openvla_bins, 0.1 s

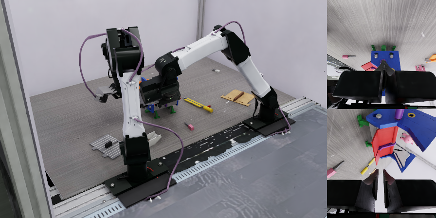R 29 -51 1334, -15 19 97, -34 -93 13, 10. L -110 -40 1367, 17 78 60, -52 -45 73, 0. Camera 745, 0 -86 -50

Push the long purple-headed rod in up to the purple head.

128 128 128 128 128 128 25 128 128 128 128 128 128 0
